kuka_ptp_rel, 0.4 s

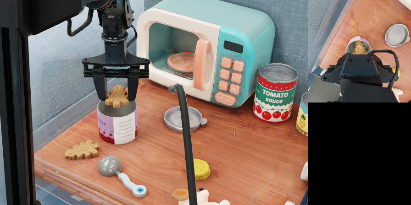R joints 25 12 10 0 66 -10, 306 146 83, 1 0 -100, 58 -82 0, 34. Camera -163 -275 495, 66 49 -57, 60 -80 0

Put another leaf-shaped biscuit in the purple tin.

PTP_REL {A1 -0.02, A2 0.45, A3 0.28, A4 0.01, A5 -0.72, A6 -0.02}
GRIP(31.4)
